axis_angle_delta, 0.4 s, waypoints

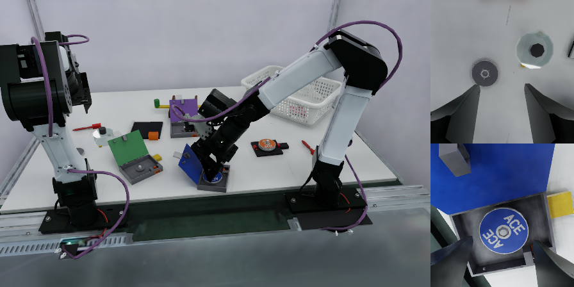R 127 -23 38, 28 45 -85, 85 -53 0, 68. L 320 378 151, 67 16 -73, 24 -97 1, 53. Camera -575 52 607, 82 -9 -56, -11 -99 0

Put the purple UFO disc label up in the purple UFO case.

right position: 0.3 0.6 1.3; rotation: 0.94 -0.34 0.00 2.2; gripper: 6.9
left position: -0.3 2.6 -5.9; rotation: -0.13 0.45 0.88 7.2; gripper: 7.0
